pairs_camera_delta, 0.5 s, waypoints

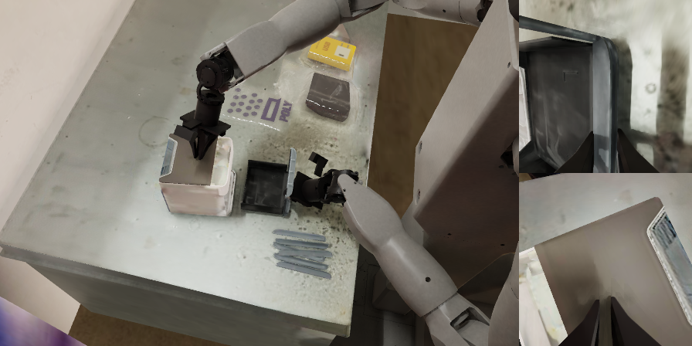R -147 -46 1057, -24 84 48, -89 -39 24, 9. L 82 56 1187, -54 12 83, 79 41 45, 18. Camera 1058, 0 -52 -85

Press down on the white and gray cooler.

R: position x=+9 y=-32 z=-17 rotation rx=+0.9 ry=+1.0 rz=-0.2 grip=+1 | L: position x=+36 y=-8 z=+4 rotation rx=-0.4 ry=+9.2 rz=+14.9 grip=-18
